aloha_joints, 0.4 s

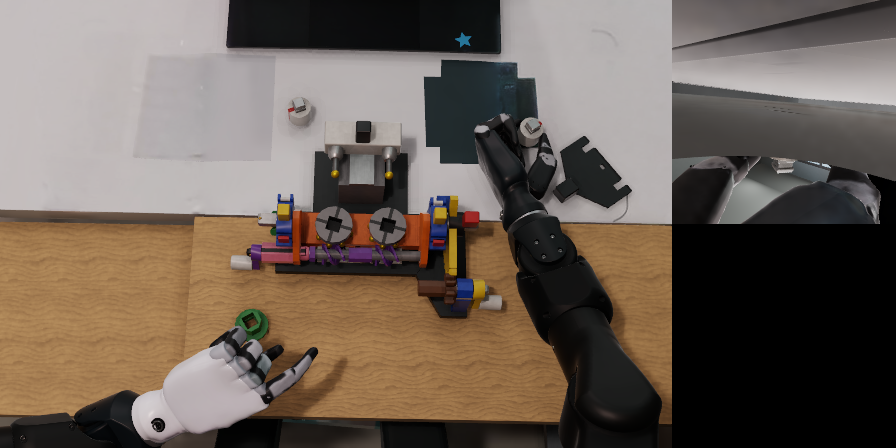R joints -60 -16 81 67 -105 17 -5, 670 -206 30, 81 -50 -31, 50 86 -9, 29, tips 10 91 163, 10 142 177, -5 100 117, -19 108 113, -38 117 111. L joints -35 49 -82 -17 71 30 43, 331 61 131, 66 -63 -40, -15 -64 75, 52, tips 9 94 159, 11 167 162, 26 112 111, 34 109 111, 57 108 108. Camera 119 -9 1117, 35 3 -94, 10 -100 0
[-0.606, 0.848, -1.439, -0.291, 1.235, 0.532, 0.748, 0.82, 0.009, 0.094, 0.159, 0.011, 0.167, 0.162, 0.026, 0.112, 0.111, 0.034, 0.109, 0.111, 0.057, 0.108, 0.108, -1.045, -0.273, 1.406, 1.176, -1.831, 0.304, -0.087, 0.44, 0.010, 0.091, 0.163, 0.010, 0.142, 0.177, -0.005, 0.100, 0.117, -0.019, 0.108, 0.113, -0.038, 0.117, 0.111]

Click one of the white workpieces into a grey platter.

[-0.603, 0.848, -1.442, -0.291, 1.234, 0.531, 0.749, 0.77, 0.009, 0.094, 0.159, 0.011, 0.168, 0.162, 0.026, 0.113, 0.111, 0.034, 0.109, 0.111, 0.057, 0.108, 0.108, -1.089, -0.408, 1.423, 0.889, -1.835, 0.209, 0.072, 0.18, 0.010, 0.091, 0.163, 0.010, 0.142, 0.177, -0.005, 0.101, 0.117, -0.019, 0.108, 0.113, -0.038, 0.117, 0.111]
